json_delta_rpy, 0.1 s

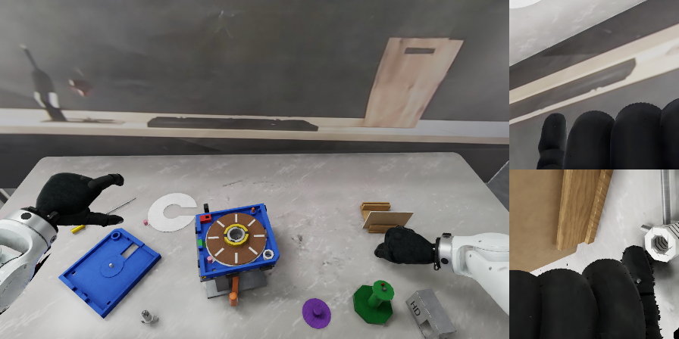R 490 -399 13, 30 -16 -94, -46 -89 0, 33, tips -2 -126 187, 10 -165 191, 2 -129 114, 45 -151 89, 21 -128 75. L 474 315 225, 38 -36 -85, 92 17 34, 69, tips -52 114 210, -45 193 197, -16 130 115, -2 131 104, 11 127 97. Camera 86 -10 711, 72 0 -70, 1 -100 1

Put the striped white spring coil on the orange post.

{"right": {"position": {"x": -1.1, "y": 0.2, "z": -2.0}, "grip": 0.26, "thumb": {"thumb_x": 1.7, "thumb_y": -1.7, "thumb_z": -0.9}, "index": {"index_x": 0.9, "index_y": 2.5, "index_z": -1.7}}, "left": {"grip": 0.73}}
